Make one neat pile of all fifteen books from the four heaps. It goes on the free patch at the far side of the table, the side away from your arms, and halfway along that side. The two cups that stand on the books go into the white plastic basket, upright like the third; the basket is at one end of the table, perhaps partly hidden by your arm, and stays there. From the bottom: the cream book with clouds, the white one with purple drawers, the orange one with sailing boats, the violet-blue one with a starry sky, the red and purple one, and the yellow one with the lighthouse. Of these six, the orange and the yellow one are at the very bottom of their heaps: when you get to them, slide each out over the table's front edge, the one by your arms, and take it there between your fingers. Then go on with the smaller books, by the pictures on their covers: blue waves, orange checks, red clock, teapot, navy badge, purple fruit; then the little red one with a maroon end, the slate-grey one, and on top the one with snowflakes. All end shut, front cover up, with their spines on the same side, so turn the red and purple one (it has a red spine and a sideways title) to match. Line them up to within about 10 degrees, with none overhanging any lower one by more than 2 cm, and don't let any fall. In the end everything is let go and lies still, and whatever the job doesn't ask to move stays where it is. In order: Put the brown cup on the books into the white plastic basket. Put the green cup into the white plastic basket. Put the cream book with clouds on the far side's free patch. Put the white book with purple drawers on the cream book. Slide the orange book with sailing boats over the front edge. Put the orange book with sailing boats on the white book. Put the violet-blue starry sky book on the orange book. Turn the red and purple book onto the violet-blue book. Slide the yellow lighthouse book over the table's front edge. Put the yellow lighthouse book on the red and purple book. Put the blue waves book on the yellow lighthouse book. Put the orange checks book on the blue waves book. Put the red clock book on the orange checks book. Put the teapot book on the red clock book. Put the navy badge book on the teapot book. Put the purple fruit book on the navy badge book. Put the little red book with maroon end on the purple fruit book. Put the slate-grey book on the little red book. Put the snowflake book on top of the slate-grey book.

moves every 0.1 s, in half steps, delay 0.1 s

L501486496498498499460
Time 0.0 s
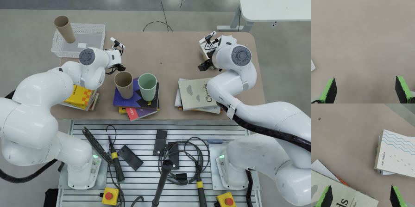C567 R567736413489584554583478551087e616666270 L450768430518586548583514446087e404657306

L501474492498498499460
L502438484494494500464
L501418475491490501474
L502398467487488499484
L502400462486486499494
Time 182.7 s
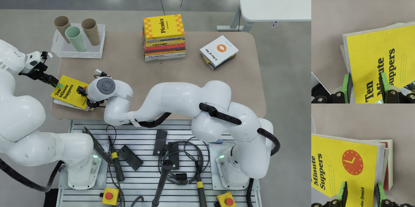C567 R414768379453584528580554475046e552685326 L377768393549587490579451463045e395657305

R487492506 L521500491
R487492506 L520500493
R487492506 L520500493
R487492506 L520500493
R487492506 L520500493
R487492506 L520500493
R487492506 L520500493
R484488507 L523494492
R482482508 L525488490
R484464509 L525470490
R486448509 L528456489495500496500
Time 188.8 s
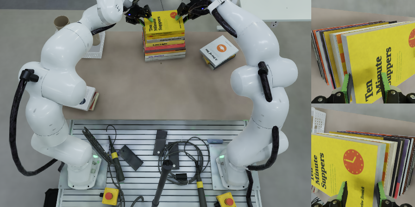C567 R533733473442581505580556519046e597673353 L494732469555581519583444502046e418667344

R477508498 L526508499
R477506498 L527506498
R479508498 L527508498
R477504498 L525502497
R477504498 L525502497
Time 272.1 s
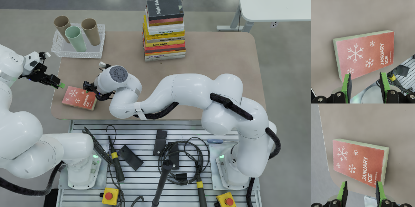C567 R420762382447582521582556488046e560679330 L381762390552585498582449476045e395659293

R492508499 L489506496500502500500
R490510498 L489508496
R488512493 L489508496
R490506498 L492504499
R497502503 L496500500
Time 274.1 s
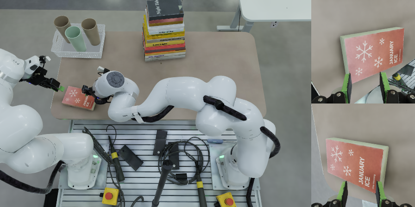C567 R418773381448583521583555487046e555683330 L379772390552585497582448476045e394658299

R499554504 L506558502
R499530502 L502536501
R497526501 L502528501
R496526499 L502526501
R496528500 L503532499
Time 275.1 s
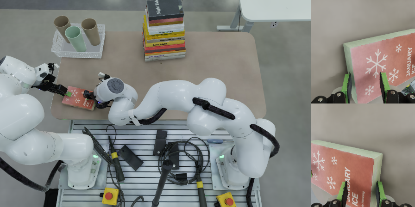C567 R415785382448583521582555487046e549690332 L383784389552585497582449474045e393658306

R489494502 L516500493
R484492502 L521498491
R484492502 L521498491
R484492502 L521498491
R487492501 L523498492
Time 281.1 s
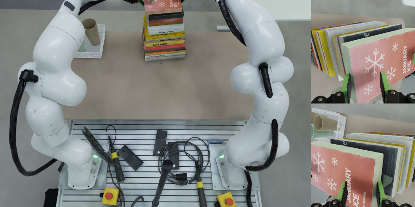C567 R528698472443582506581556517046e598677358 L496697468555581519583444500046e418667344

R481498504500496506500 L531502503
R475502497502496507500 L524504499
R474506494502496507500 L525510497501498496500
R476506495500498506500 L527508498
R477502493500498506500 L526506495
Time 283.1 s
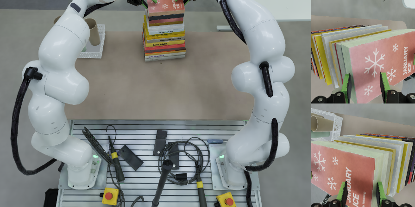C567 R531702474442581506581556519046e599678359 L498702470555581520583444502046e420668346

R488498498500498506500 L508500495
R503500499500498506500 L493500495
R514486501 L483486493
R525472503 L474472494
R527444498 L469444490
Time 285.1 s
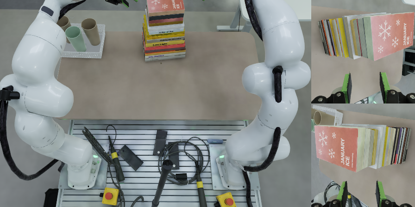C567 R552688467440580506580558518046e606671352 L477687457556580520582443501045e411660330

R507496492 L490498492
R500498496 L495498496
hold
hold
hold
hold
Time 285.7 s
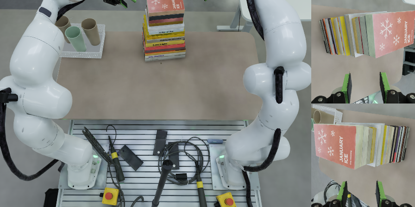C567 R553687466440580505579558519046e607671351 L476687456556580520582443501045e410660329

hold
hold
hold
hold
hold
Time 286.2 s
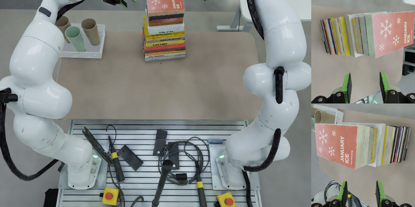C567 R553687466440580505579558519046e607671351 L476687456556580520582443501045e410660329

hold
hold
hold
hold
hold
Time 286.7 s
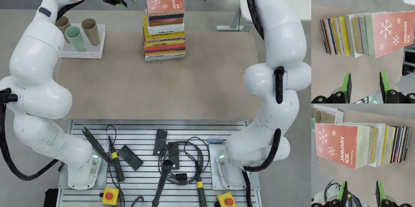C567 R553687466440580505579558519046e607671351 L476687456556580520582443501045e410660329

hold
hold
hold
hold
hold
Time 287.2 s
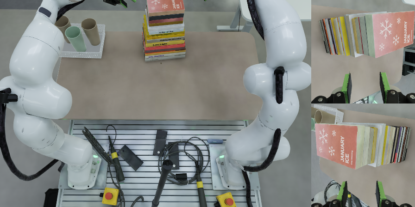C567 R553687466440580505579558519046e607671351 L476687456556580520582443501045e410660329

done
